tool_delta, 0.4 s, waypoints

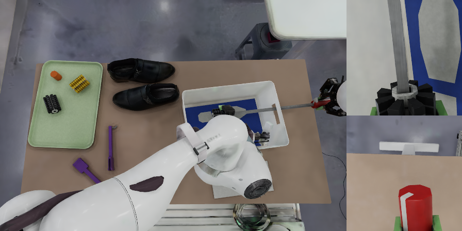R 547 745 224, -4 100 0, 12 0 -99, 29. L 182 749 184, -5 71 70, 7 70 -71, 49. Camera 847, 0 97 23, 100 0 0

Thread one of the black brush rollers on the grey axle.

R499501500500500500471 L533503501499501500460
